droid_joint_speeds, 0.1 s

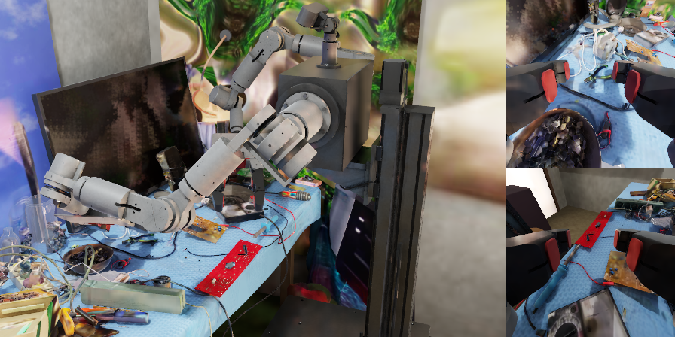R joints 9 92 92 62 -127 -76 33, 267 2 113, -35 78 -51, 91 42 1, 106. L joints -131 -73 103 -60 -75 85 73, 570 189 68, 13 -81 -57, -99 -17 1, 106. Camera -420 1593 866, 35 -87 -34, -93 -37 0

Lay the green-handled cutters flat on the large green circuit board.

[-0.08, 0.00, 0.02, -0.03, 0.03, 0.00, 0.02, 0.00, 0.00, 0.00, 0.00, 0.00, 0.00, 0.00, 0.00, 0.00]
